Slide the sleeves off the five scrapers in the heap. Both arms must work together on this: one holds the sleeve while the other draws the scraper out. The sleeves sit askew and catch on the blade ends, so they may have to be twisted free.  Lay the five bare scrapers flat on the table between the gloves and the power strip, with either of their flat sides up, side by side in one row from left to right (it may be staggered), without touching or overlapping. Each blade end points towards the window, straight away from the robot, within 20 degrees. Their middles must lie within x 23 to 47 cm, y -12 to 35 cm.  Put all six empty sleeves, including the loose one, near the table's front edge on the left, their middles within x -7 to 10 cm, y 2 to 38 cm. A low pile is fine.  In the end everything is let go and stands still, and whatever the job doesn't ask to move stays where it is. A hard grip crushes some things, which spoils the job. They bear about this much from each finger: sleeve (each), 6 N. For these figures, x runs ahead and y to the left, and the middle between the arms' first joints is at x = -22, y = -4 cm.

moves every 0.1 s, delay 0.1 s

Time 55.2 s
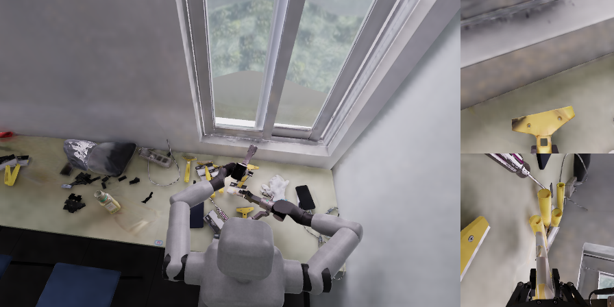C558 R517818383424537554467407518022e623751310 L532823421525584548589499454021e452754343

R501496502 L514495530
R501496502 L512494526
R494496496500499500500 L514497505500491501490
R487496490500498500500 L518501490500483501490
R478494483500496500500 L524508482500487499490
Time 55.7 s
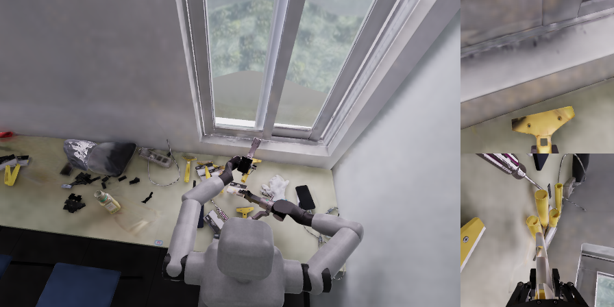C558 R516817382424537554467407518022e624751310 L537821429519584551593501463021e466752344

R472493477500494501500 L518514483500490499490
R481495484500495501500 L508510491500494499490
R481496485500496500500 L505510496
R476495481500495500500 L501511500
R470492476500493501500e492508504 L501514499500498500490
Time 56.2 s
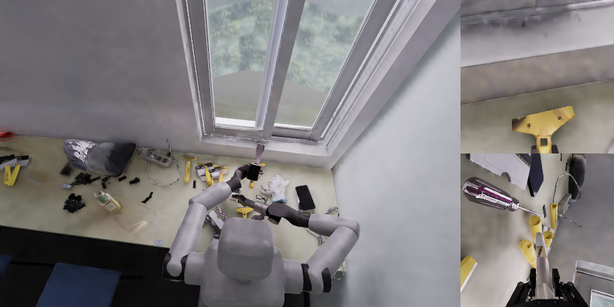C558 R505814373420537548467407516022e621752312 L543827424514584552597500474021e473757341

R471494478501494500500e491509504 L501514499
R469495478500494500500 L501513500
R467495478500494501500 L500513501
R478496486500496501500 L500508501
R478500487500496500500 L500503501501500500516
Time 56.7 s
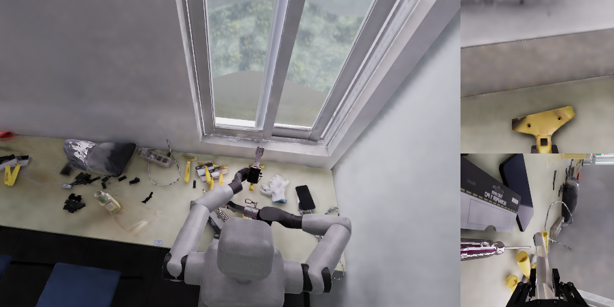C558 R491812363415536540466407511022e616756316 L543834423514584552597500475021e475758339

R471501486500495500500 L500500501501500500516
R465501484500493500500 L500500500500500500513
R478501490500496500500
R477502492500496500500 L499494500
R470504491501495500500 L499489500
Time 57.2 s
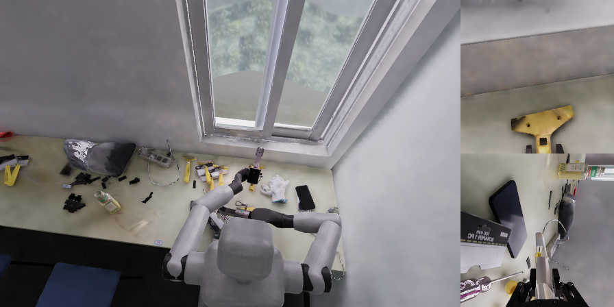C558 R479811357412535533466406509022e609758320 L544834423514584553597500475035e476759339

R464504488501494500500 L500485500
R477504492500496500500e482510503 L500490500
R476503492500496500500e482510503 L500487499
R470504492500495500500 L499481498
R463502489500494500500 L500476499
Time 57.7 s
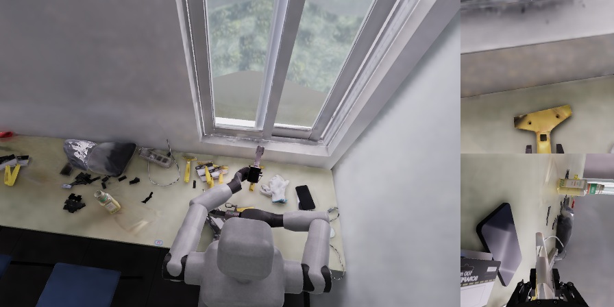C558 R464814353410535525465406505022e597763324 L543829422514584552597500475035e472758340

R476502494500496500500 L500484500
R476502493500496500500 L496482498
R470503493500495500500 L492476495500499501500
R464503488500494501500 L491471495
R477502493500497500500e480508499 L496481497
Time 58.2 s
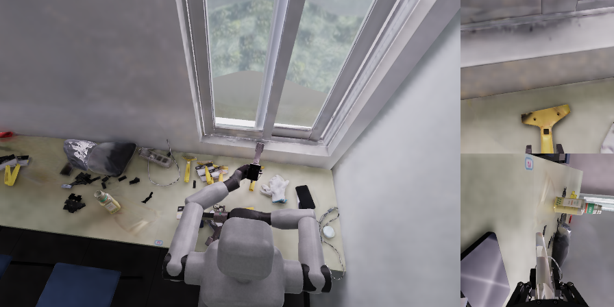C558 R449815349408535517465406501022e584765327 L541819420512584552597501476035e466757342

R479503493500497500500 L484488495501498501500
R473503494500496500500 L472490489501497502500
R472502492500495501500 L472491489501497501500
R476506494500496501500 L471495489500497501500e471498499
R480512495 L469497487500497502500e469496498
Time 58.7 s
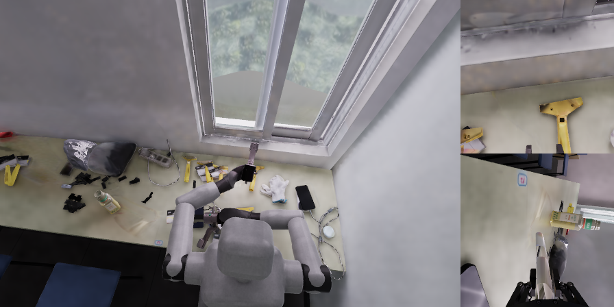C558 R436817345406534510466406498022e573768327 L530813416509584554598503480035e455757342

R487509496e486510492 L475497493501497503500
R490512497500499500500e489511491 L481497493501498501500
R491517500 L479498491501498501500
R492520500 L482500493500498501507
R494521499 L492500495500498501507e491488503
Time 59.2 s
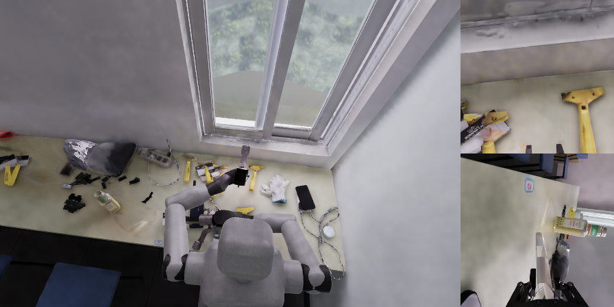C558 R430824344406534509466406497022e565772324 L518812412504584555598506484036e445757341

R498515499498500492523 L497500496e495485505
R502507499497500484523 L496498498
R502497501497500483515e496493505 L495499496501499501500
R501496501497501483500e492494503 L495500495
R502497499496502484500 L495502493500498501500e495487503
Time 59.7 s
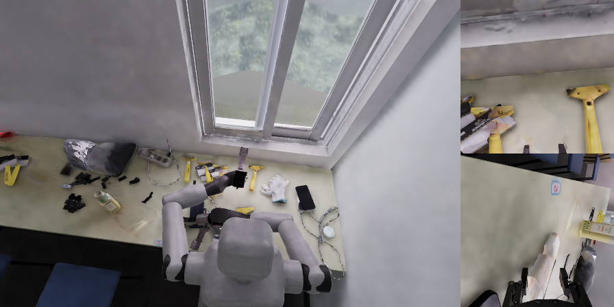C558 R431831344417555508445416502043e561771324 L516812410501583555599508486041e442753342

R505496498497501485500 L493502493e495484504
R503496501499501492500 L495497499
R498496498e499512490 L498498500
R498499498
R498499498
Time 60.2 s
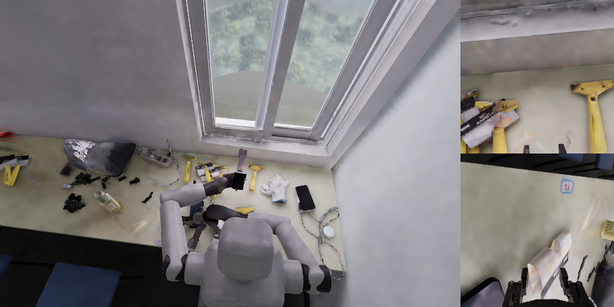C558 R433830344427568507433426506043e559773322 L514813408500583555599509488041e440750342

hold
hold
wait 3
R506499500 L497501497500499501500
R513499499500499499500 L495501494500498502500
R519500501 L493502492500497502500
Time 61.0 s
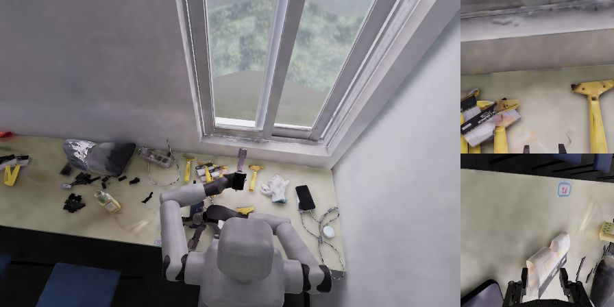C558 R434829343426567506433426506043e560773322 L513812407498583556599509489041e440749343

R520498501 L493503491e496486503
R518489501501503502500 L492504489500498502500e495482504
R515480502502505505500 L490499492502498503500
R519476502503507507500 L491501490501498502500
R525475503503508508500 L491502490500498502500
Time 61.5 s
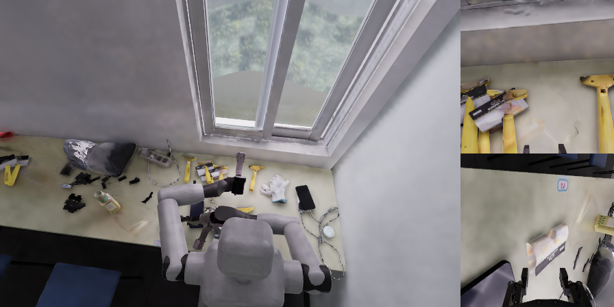C558 R441825343425565510435424507043e569774322 L510813403494583556599512493041e438746343

R520483501502506505500 L494502493e499486503
R524491505502506505500 L495502493500499501500e500483504
R532495508502506507500 L493499495502498502500
R538499510502508507500 L492501492
R538499510503508506500 L493501492500498501500
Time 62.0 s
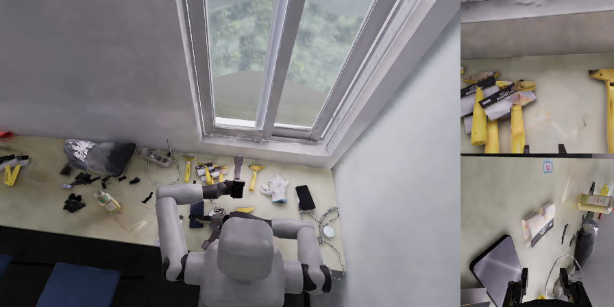C558 R455815345419553524448415510043e587777317 L506814398490582556599514497041e437741344

R537500508502507506500 L493502493500498502500e501486503
R538500510502508507500 L494500494501499502500
R524501506501505504500 L498499496
R524502505501505503500 L496501496501499501500e502490502
R530498508503506506500 L494501495e502488502
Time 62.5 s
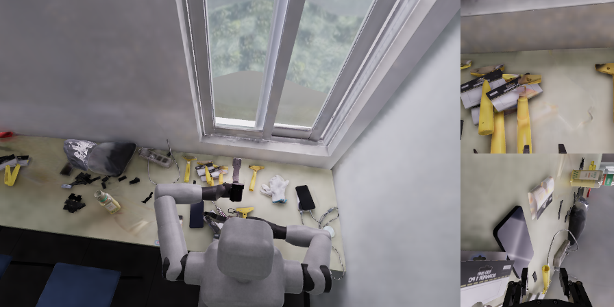C558 R470814349417543535458410511043e603777308 L502815395487582556599516500041e436738344

R538502510502508506500 L496500494501499502500
R524503506501505503500 L498500496
R524501506501505503500 L498500496
R531498508503506506500 L496500495500499501500
R538501510503508506500 L494501494e502490502
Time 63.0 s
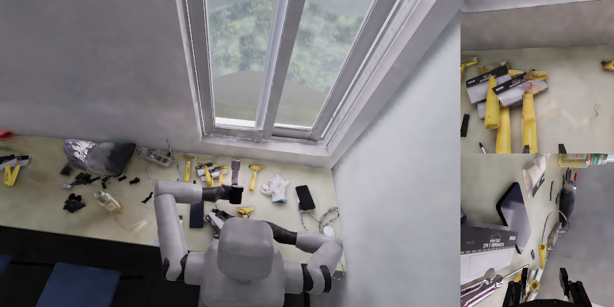C558 R484813352417532545469405511043e613775300 L500816392484581556598518502041e437734345

R524503505501505503500 L498500497
R523501505501505504500 L499500497500500501500
R531498508502506506500 L498501495500499501500
R537502510502507506500 L497501494
R523503506501504503500e509498485 L499500497
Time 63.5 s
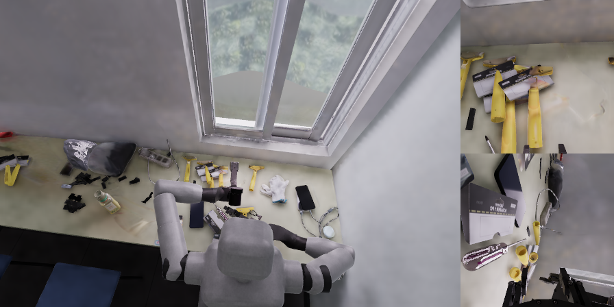C558 R498811356419521555481402509043e622772291 L498816390482581556598519504041e437731345

R520504504500504502500e507499486 L498500497500499501500
R521501505501505503500 L497500497e504492501
R522502506501505503500 L498500497
R519502505501504502500 L499500498501500500500
R512503503
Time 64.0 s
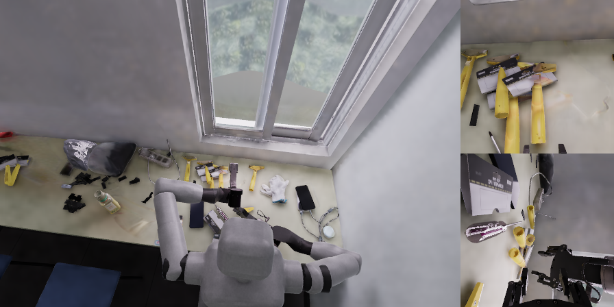C558 R508811358422514561488401508043e625771285 L497816388480581556598520505041e438729346

R510503503500502501500 L499500499
R510501503 L498500498
R511502503500502501500 L498500498500499501500e504493501
R510501503 L498500499e505492502
R510502502500502501500 L500499500
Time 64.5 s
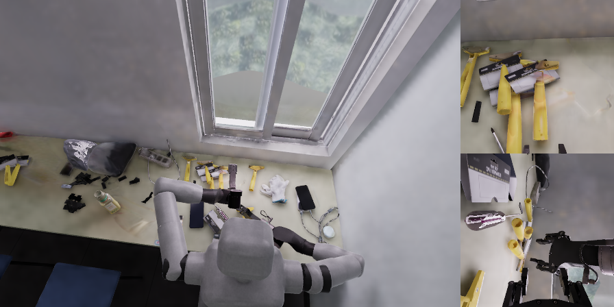C558 R512810359424512563491401507043e627770283 L496817387479580556598521507041e438728346

R510502503501502501500 L499500499
R508503502
R506502501
R503502501
R502501501
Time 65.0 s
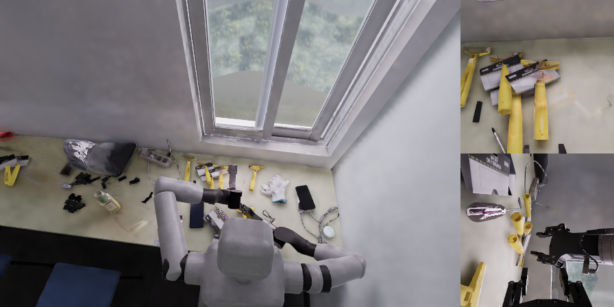C558 R515811360425510565492401506043e628769282 L495816387479580556598521507041e439727346

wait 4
L498506504500500500495
L496512508500500500495
L493520511
L493523513500501501500
L495515508
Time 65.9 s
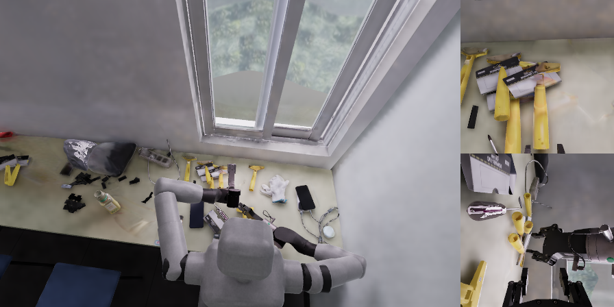C558 R516811360425511565492401506043e628769282 L494821391480580557598520506037e439729346

L496513506
L497514508
L496512505
L497510505
L498510505
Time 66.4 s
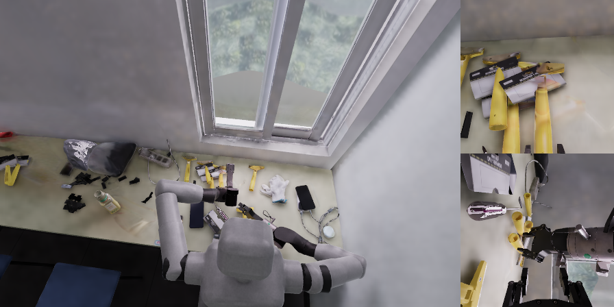C558 R516811360425511565492401506043e628769282 L492827395480580557598521506037e439732346

L498509504e498510498
L500506502e497509498
L499506501
L498506503
L498506504
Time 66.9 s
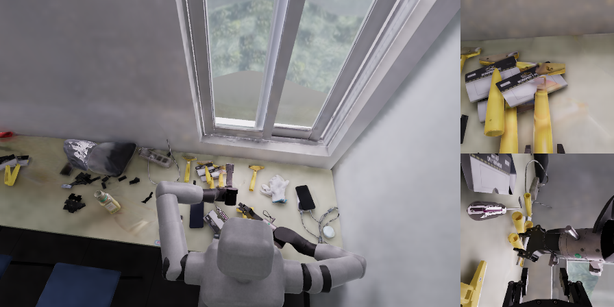C558 R516811360425511565492401506043e628769282 L491831397480580557598521506037e439735345

L498507504
L499506502
L500504500499501500463
L501502499499501500463
L500501499500500500474
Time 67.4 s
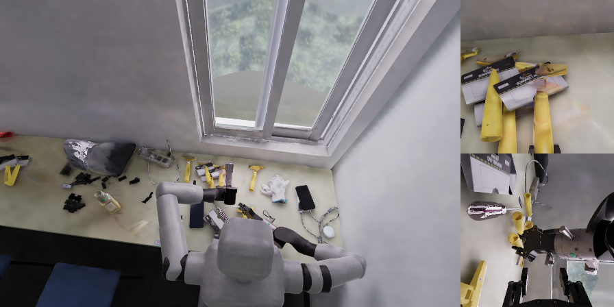C558 R516811360425511565492401506043e628769282 L491833399480580557598521505027e439736345

L500501499500500500474
L499501499500500501474
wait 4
L502495498
L503488497
L505479497500501499490
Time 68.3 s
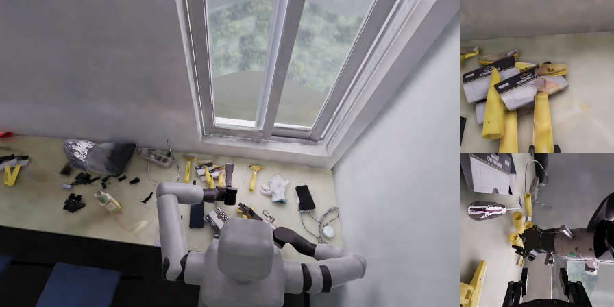C558 R516811360425511565492401506043e628769282 L491833398479580557597522505027e439736345

L506473498
L502472493499506499490
L500474488498512499490
L494480487498515499490
L492485486497517499490
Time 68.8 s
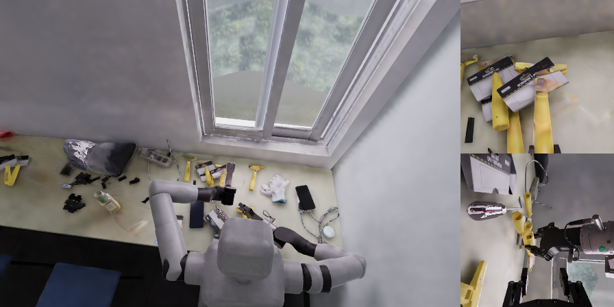C558 R516811360425511565492401506043e628769282 L492822392487582556597521492027e432729343

L489488484496517500490e466488482
L490488485497517499490e466489480
L491489484497517498490
L490488485497517499490
L489488485497516500490
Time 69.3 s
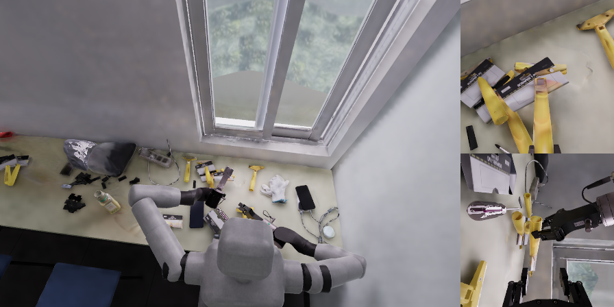C558 R516811360425511565492401506043e628769282 L488817383506586551589518459027e416722334

L490488486497516500490
L490488485497517499490
L490488485497517499490e474499471
L489488485497516499490e476502471
L492488486497515498490
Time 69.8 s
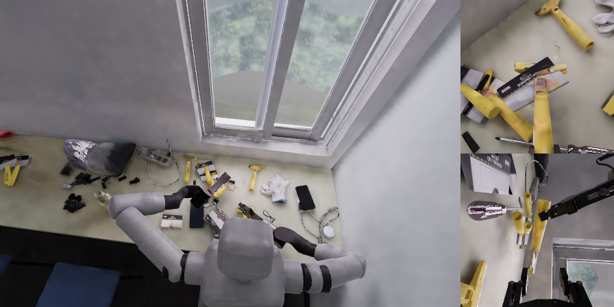C558 R516811360425511565492401506043e628769282 L483813374521590539571514431027e404718322

L495491493499508499490
L495492495499507500490
L495492492498511499490
L494492493499509499490e490504484
L496494496500505500490e493505489
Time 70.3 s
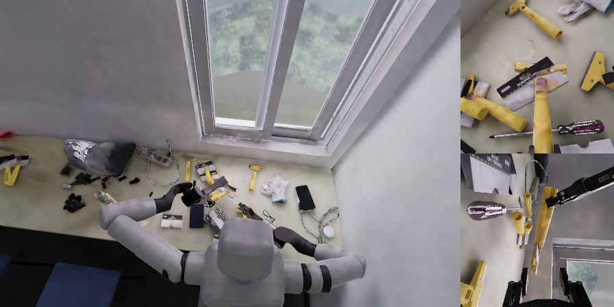C558 R516811360425511565492401506043e628769282 L480810368529591530555510417027e397718314

L499495496499505499490
L499495496499506499490
L496494497500505499490
L496495497500505500490
L497495496499506500490
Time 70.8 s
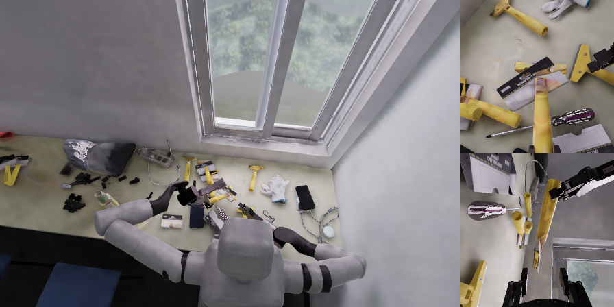C558 R516811360425511565492401506043e628769282 L478809365532591525546508412027e395719310

L499495498500504499490
L499496502
L500497502
L501498502
L501498502
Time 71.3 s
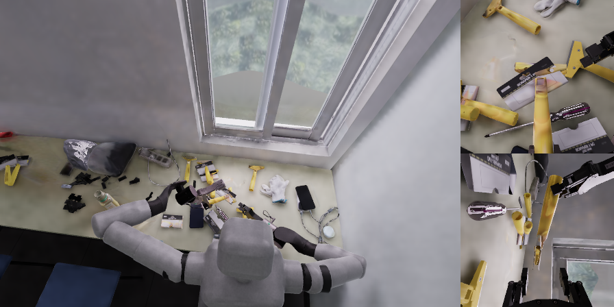C558 R516811360425511565492401506043e628769282 L477808364533592522542507410027e394719308

L501498501
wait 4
R494502506496501501500
R487504512493502502500
R481502515493502502500
R481502515493501501500
